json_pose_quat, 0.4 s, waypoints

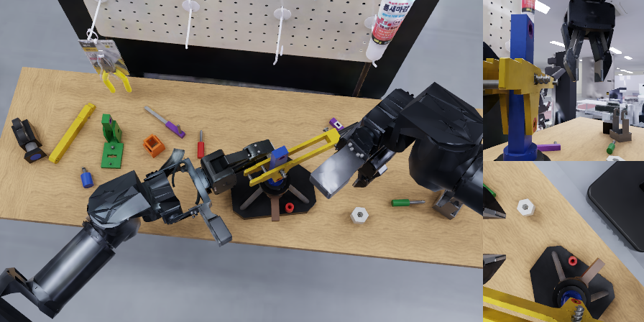R 466 -176 312, -3 4 -100, 67 75 1, 39. L 494 -12 300, 54 -84 2, 0 -2 -100, 20. Camera 136 -7 1164, 36 4 -93, 11 -99 0
{"right": {"position": [0.466, -0.176, 0.312], "rotation": [0.023, -0.357, -0.934, -0.013], "gripper": 0.039}, "left": {"position": [0.494, -0.012, 0.300], "rotation": [0.198, -0.202, 0.672, -0.684], "gripper": 0.020}}

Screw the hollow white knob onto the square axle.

{"right": {"position": [0.437, -0.222, 0.270], "rotation": [0.006, -0.279, -0.960, -0.002], "gripper": 0.046}, "left": {"gripper": 0.000}}
